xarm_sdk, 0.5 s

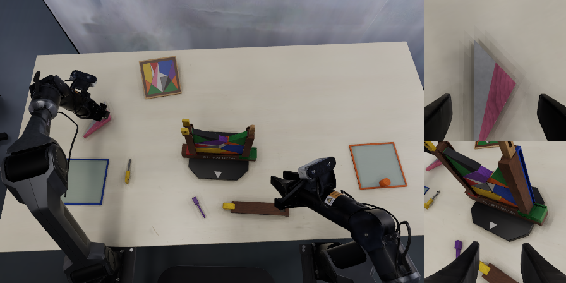R 180 -157 225, 56 54 -63, 40 -84 -37, 33. L 461 377 69, 26 -12 -96, -39 -92 1, 71. Camera 7 6 907, 37 0 -93, -3 -100 -1
right.set_servo_cartesian([179.9, -156.6, 225.0, -149.7, -43.5, 3.6])
right.set_gripper_position(284)
left.set_servo_cartesian([460.6, 376.7, 69.2, 179.5, -16.3, -22.9])
left.set_gripper_position(603)

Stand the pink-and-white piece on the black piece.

right.set_gripper_position(296)
left.set_servo_cartesian([463.6, 374.4, 52.0, 179.4, -15.9, -23.4])
left.set_gripper_position(608)
